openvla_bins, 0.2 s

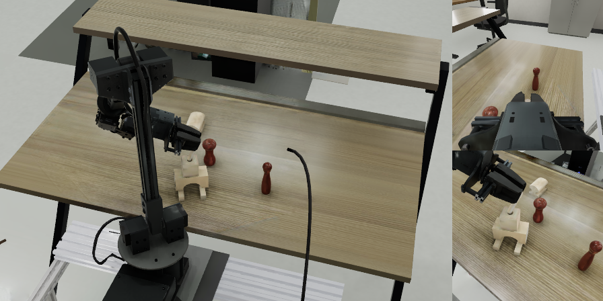R -59 -19 1125, 92 26 29, 6 65 -76, 7. Camera 839, 0 -76 -65

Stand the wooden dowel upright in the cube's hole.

129 128 129 128 128 128 0
